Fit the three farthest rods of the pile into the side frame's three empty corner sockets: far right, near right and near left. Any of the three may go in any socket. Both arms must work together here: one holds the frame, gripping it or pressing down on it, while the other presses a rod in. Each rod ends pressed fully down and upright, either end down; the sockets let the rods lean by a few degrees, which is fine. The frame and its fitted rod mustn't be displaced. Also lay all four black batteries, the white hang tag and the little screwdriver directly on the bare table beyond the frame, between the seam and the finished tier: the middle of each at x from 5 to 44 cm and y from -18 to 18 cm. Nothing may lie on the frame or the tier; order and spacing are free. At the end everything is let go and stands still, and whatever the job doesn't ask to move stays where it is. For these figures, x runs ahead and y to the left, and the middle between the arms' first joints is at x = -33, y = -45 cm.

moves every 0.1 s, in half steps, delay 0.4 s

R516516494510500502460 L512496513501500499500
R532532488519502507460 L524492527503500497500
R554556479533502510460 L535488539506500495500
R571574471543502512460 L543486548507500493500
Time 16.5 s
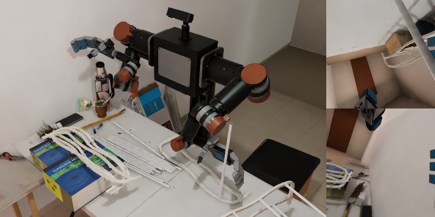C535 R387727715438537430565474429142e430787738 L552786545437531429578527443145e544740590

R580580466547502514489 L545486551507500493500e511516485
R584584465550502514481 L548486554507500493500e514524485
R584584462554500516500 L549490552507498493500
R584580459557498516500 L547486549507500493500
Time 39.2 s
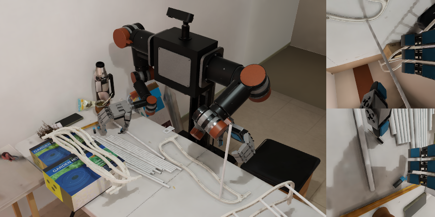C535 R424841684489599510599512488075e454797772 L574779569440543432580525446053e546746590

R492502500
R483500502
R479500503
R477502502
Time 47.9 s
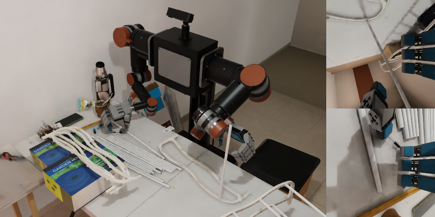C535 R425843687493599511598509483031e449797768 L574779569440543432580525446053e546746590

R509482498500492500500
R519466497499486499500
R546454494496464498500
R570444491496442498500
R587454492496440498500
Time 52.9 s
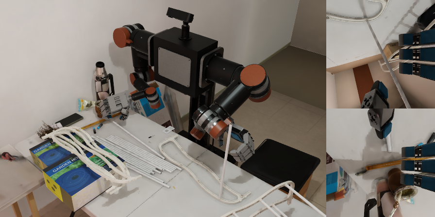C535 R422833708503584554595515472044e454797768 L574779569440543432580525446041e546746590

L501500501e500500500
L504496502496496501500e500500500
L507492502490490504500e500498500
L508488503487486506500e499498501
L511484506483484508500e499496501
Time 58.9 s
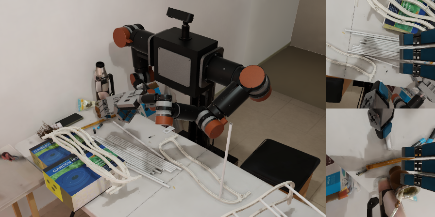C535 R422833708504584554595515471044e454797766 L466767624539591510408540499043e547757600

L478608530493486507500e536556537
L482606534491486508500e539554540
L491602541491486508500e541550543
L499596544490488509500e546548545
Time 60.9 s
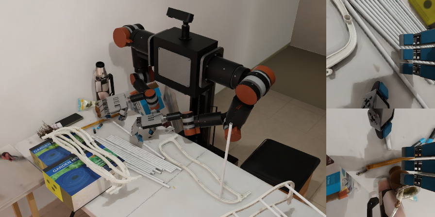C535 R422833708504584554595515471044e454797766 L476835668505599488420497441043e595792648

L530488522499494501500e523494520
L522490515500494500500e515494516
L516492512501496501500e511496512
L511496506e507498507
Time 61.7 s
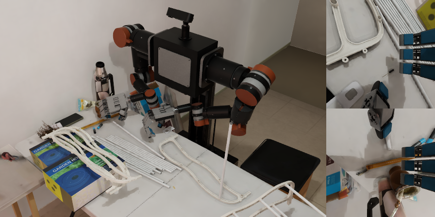C535 R422833708504584554595515471044e454797766 L488831677503599486427493432043e605790657

hold
R500500500500500500540 L486514496
R500500500500500500540 L472526493
R500502500500500500540 L468530488
R500500500500500500540 L468534488
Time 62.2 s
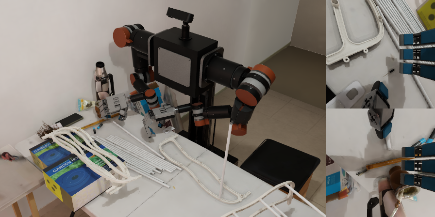C535 R422833708504584554595515471056e454797766 L488832677503599486427493432043e603791656

R500500500500500500540e479502492 L481528493
R500500500500500500525e475502490 L495522497
R497498497501498501510 L499512499
hold
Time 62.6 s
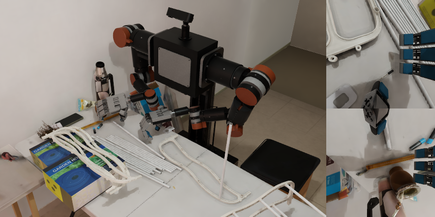C535 R422833708504584554594515471123e453797766 L482839675503599487427493432043e598791653

hold
hold
hold
hold
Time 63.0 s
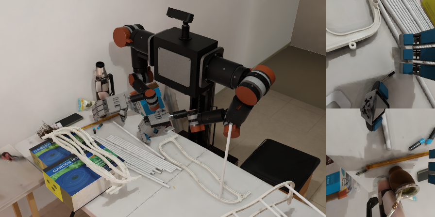C535 R422833708503584554595515471139e452797765 L482841675503599486427493432043e595791652

hold
hold
hold
R499516501 L500508500500502500500
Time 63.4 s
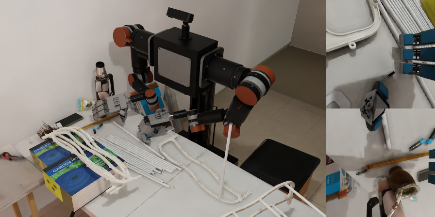C535 R422833708503584555595515471139e451797765 L482841675503599486427493432043e595791652

R499530501 L499514499
R500530503 L499512499500502500500
R500530503 L499510499
R499526501 L500506500
R500520500e486500494 L500504500
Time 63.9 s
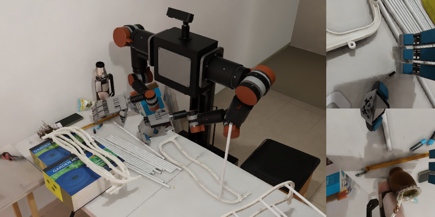C535 R421838708503584554595515471139e451797765 L481843675503599487426493433043e595791651

R501512501e483500493
R500500500
R500500500500500500500
R504502499
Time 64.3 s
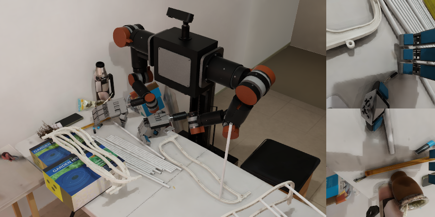C535 R421841708503584554595515471139e451797766 L481844675503599487426493433043e594791650

hold
hold
hold
R499494496500506494500
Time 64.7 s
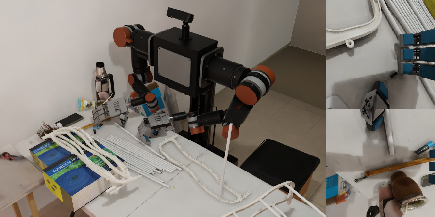C535 R422841708504584554595514472140e451797764 L481844675503599487426493433042e594791650

R498488489503512489500 L500502500
R498486486502514487500
R498484486501514486500 L501502499
R497484484502514487500e480492456 L501504499500498500500
R498484483502514487500e476490452 L501504499
R496494487500508492500
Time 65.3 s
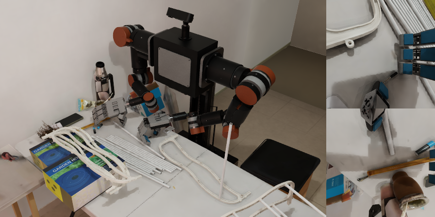C535 R422839706515582555593507464140e450796759 L481844675503599487426493433042e594791650

R497510494
R499510499
R500506500
R503502500499502499500e485500498
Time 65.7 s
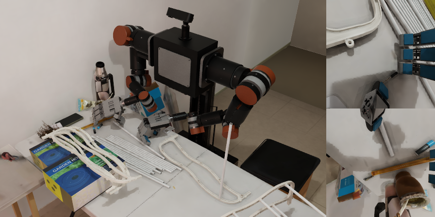C535 R421837703526580554590500456140e449795753 L481844674502599487427493432042e593791650

R507500502496500498500e482500500
R506500500492498500500
R508502500490500501500
R511502501492500500500
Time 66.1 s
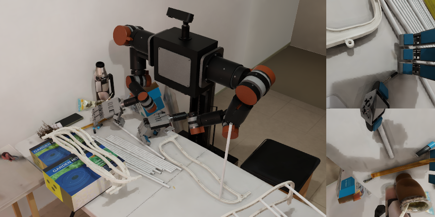C535 R422838703527580553590499456141e448795753 L481844674502599487427493432042e593791650

R511500501490498498500
R514500501486498499500
R514500501486498499500
R517502501489498499500e496504517
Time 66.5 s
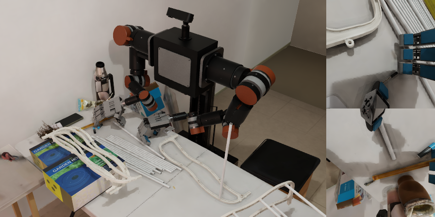C535 R424838703527584547590496456141e447796756 L481844674502599487427493432042e593791650

R518502500489498499500e499502514
R520500498487498501500
R521502500487498501500
R518502500489498499500
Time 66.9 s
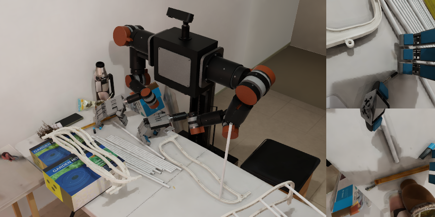C535 R427838703527588538590490458141e448796760 L481844674502599487427493432042e593791650

R517502501492498500500
R516502499492498500500
R513502499492498500500
R511502501494498500500
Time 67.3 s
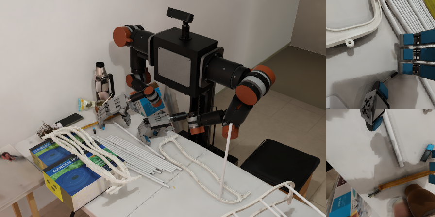C535 R431838702526592530591487460142e449797764 L481844674502599487427493432042e593791650

R510502499494500500500
R507500499
R506500500497500500500
R500494500
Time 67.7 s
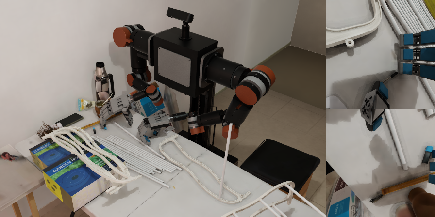C535 R434839702526593524591484463142e450797767 L481844674502599487427493432042e593791650

R496490501
R497480500
R497470500
R499466499
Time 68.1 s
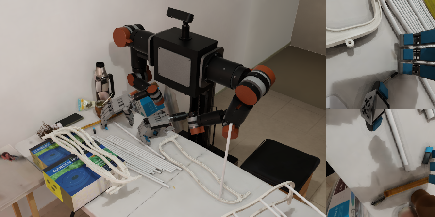C535 R435838702527594523591483463142e450797767 L481844674502599487427493432042e593791650

R501466499
R500482497
hold
hold
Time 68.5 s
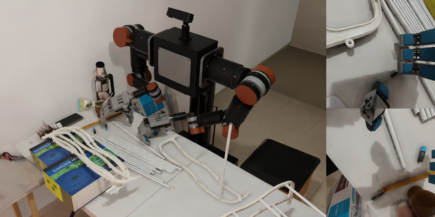C535 R435832702526594523591483463142e450797766 L481844674502599487427493432042e593791650

hold
hold
hold
hold
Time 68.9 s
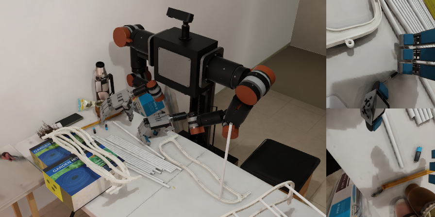C535 R435830702526594522591483463142e450797765 L481844674502599487427493432042e593791650

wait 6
L503502500499500499487
L503502500499500499487
L500500500
hold
hold
hold
hold
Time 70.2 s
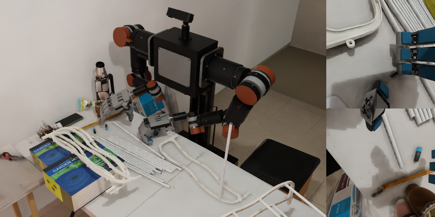C535 R435830702526594522591483463142e450797765 L481845674503599486427493432031e594791650

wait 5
L500496500
L500492500
L500486500
L501480501
L501488501
hold
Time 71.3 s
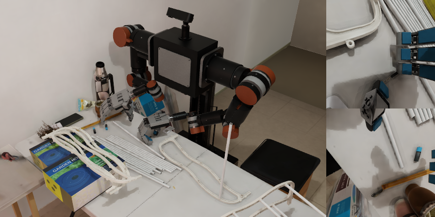C535 R435830702526594522591483463142e450797765 L481843674503599486427493432031e594791651

hold
hold
R495500518508488503500 L504488486500498500500
R487502536514476506500 L509476471500496500500
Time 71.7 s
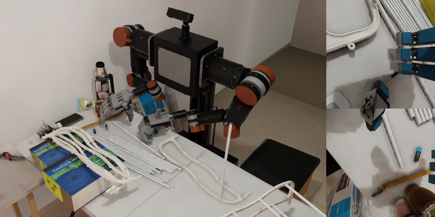C535 R435830702526594522591483463142e449797766 L481841674503599486427493432031e596791652

R480504553518466508500 L522482437501490501500
R477506564523458511500 L531488405501486501500
R475506565523458511500e457494584 L536490390500486500500
R475504568525460510500e461488588 L539490385500484500500
R481506554521470508500 L539490385499484501500
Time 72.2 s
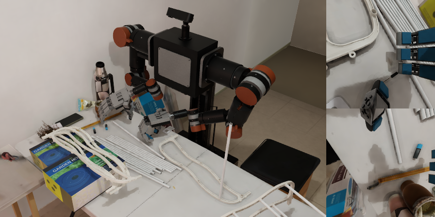C535 R432830709517592536597490478142e444797773 L484837666503599486430493429031e601793650

R485504537514478506500 L538488383499484501500
R493502519505488503500 L538490380500484500500
R498500504e516496521 L536490382501484501500
Re524498518 L534492381500480500500
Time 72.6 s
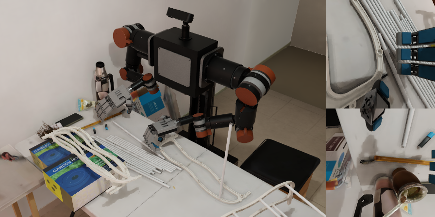C535 R427831723495584555600500509142e435796789 L493834638504599487440492420030e613796644

L531496379500478497500
L525498378501476499500
L522498378503474500500e484506485
Re520498514 L517500378501470499500e468506488
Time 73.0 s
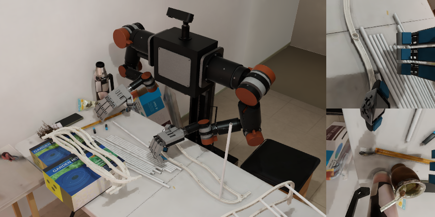C535 R426831725492583556599501512142e434795793 L500833614506599487450492414030e618797640

Re524498518 L514502378500470497500
L511502377502470496500
L507502376502466493500
L504502376499466490500
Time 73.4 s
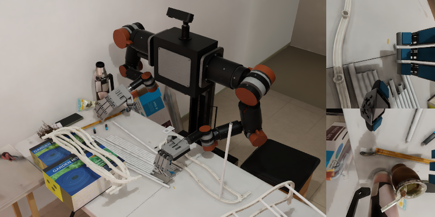C535 R426831724492583555599501513142e435794794 L505833587510599490469494405030e614798638

L503504377499466490500
Re526496517 L500502377498464489500
Re529496517 L499502375498464486500e408476418
R503502503 L496504388498470489500e425472406
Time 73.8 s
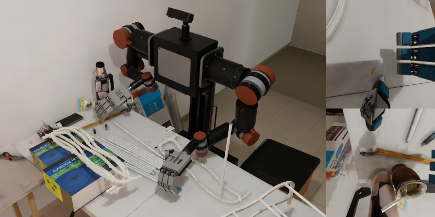C535 R426831725493583556599501512142e438794796 L508834556520598495497495400031e595796633

L494506401496474490500
L499522442499484493500
L497532481
Re523496514 L500528494
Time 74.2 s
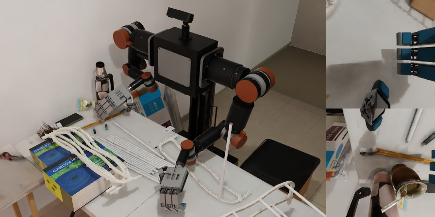C535 R427831725493583556599500512142e440794798 L508837530530595500522493403031e579792621

Re526496514 L500516497
L500508500e505498485
Le503498489
hold
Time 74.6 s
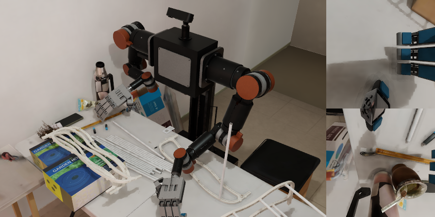C535 R426831725492583556599501512142e441794799 L507842526532595501526493404031e574789613

hold
hold
hold
hold
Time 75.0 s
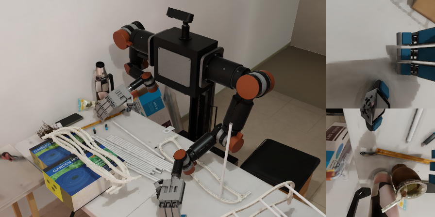C535 R427831725493583556599501512142e443793800 L508843526532595501526492404031e574789611

hold
hold
R500516500 L500478500500500500512
R500534500 L500458500500500500512
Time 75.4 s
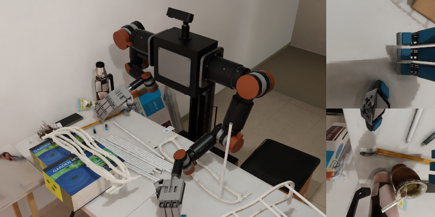C535 R427831725493583556599501512142e443793800 L508843526532595501526492404031e574789611

R499530501 L499460525501504501505
R499524501 L499464549500508503500
R500516500e511498506 L498478588500514503500
R500508500e514498506 L496488616500520503500e562526557
R510502499503502497500 L496492624501522504500e570524548
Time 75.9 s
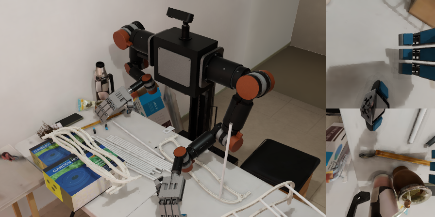C535 R427837725493583555599501512142e443793801 L507834529532595500523492403040e577791618

R519496494 L494492626500524503500
R523494490503502497500 L493492624503524503500
R525494491504504496500 L490490624503524503500
R526492490503504495500 L487488624501526504500e552504526
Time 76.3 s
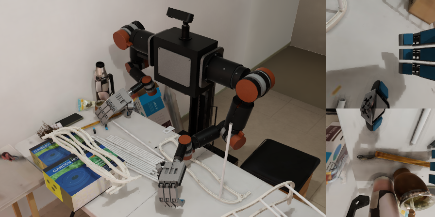C535 R428839724493582557599500512142e446793800 L506831554529596495508492401040e587795630

R526492490503502495500 L485488624504528504500e550504514
R526494490503504495500e538500482 L480488622504530504500
R526494490504504496500e541500482 L478488622501530504500
R521496484504502496500 L476490620501528504500
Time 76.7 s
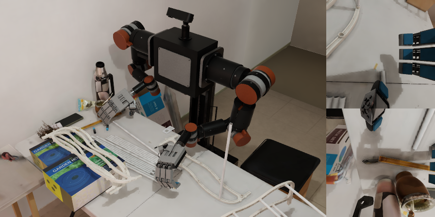C535 R433837723497580559599497510142e450794796 L504828578525596491492493401041e598796639

R513496478 L476492620504528504500
R506496473499502499500 L473494620503528506500
R500498473 L471494620503528506500e502500496
R497500473 L471496620503528506500e495500494
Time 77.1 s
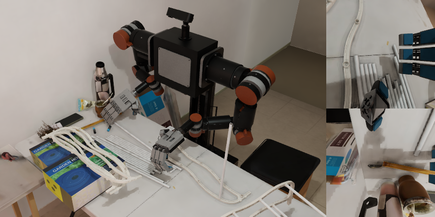C535 R438836720501578562599493507142e457795791 L498825608518597487467494406041e606796642

R499500472 L468494617501528507500
R500498479 L470496610501526504500
R499500484 L472496603503524506500
R499496493e490504482 L480496577501518504500
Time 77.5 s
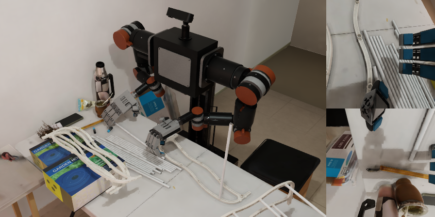C535 R438836715501579562600493507142e458796786 L493824632512598487450494414041e606795644

R501488501e489504488 L486498550500512503500
R500478503 L493498525501506501500
R499470501
R500468500
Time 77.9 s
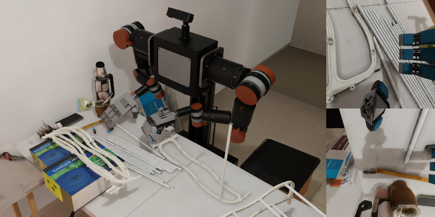C535 R438835711502579562600493507142e458796782 L487823655505599486435493425041e604795645

R501466499
R501482499
hold
Re495502491
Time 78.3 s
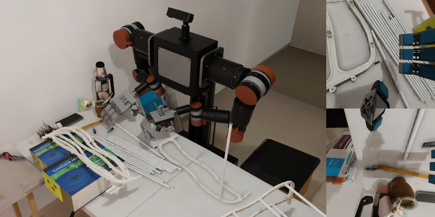C535 R438828712501578562600493507142e458796780 L486823657504599487434493426041e603794645

Re495502491
hold
hold
hold
